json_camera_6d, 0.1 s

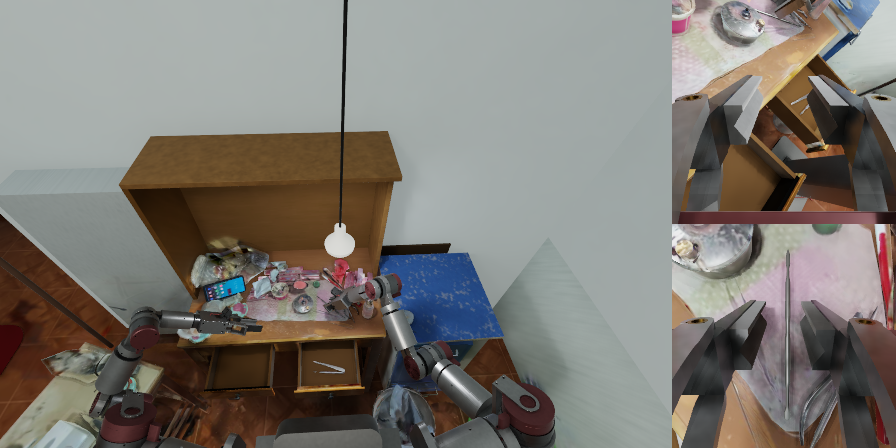R -27 327 1282, -41 34 85, 64 -55 53, 27. L -283 356 1088, 75 26 61, 59 17 -79, 35. Camera 1200, 1 -68 -73
{"right": {"position": [-0.027, 0.327, 1.282], "rotation": [-0.645, -0.764, -0.009, 0.645, -0.551, 0.530], "gripper": 0.027}, "left": {"position": [-0.283, 0.356, 1.088], "rotation": [0.313, -0.950, 0.025, 0.587, 0.173, -0.791], "gripper": 0.035}}

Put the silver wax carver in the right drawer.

{"right": {"position": [-0.026, 0.328, 1.289], "rotation": [-0.644, -0.765, -0.008, 0.646, -0.550, 0.529], "gripper": 0.027}, "left": {"position": [-0.283, 0.356, 1.088], "rotation": [0.313, -0.949, 0.024, 0.587, 0.173, -0.791], "gripper": 0.036}}
